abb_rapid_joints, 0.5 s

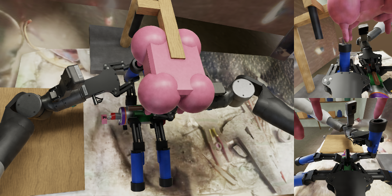R joints 78 47 -105 -87 70 -13 45, 405 -1 149, -4 96 -27, 100 4 0, 18. L joints -41 39 64 -71 -65 -41 -50, 483 42 195, 26 -91 32, -93 -32 -18, 30. Camera 154 193 707, 43 -30 -85, -11 -95 28
T_ROB_R: MoveAbsJ [78.5,47.4,-104.9,-87.3,69.7,-12.6,45.1], vmax, fine, tool0;
T_ROB_R: g_MoveTo 18.0;
T_ROB_L: MoveAbsJ [-40.7,39.3,64.4,-70.6,-65.5,-40.8,-49.6], vmax, fine, tool0;
T_ROB_L: g_MoveTo 29.7;

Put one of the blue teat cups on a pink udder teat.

T_ROB_R: g_MoveTo 0.0;
T_ROB_L: MoveAbsJ [-40.5,39.1,64.6,-70.0,-64.6,-41.4,-49.6], vmax, fine, tool0;
T_ROB_L: g_MoveTo 0.0;
